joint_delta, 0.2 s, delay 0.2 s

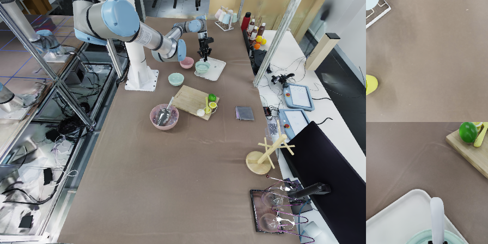R joints 27 -3 40 -104 87 129, 541 118 146, 22 -40 -89, -88 -48 0, 14. L joints -92 -84 -104 -90 -134 7, 469 805 271, 11 4 -99, -20 -98 -6, 88. Camera 408 -1129 1009, -2 57 -82, 100 5 1

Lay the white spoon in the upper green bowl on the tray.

R496502476522499504486
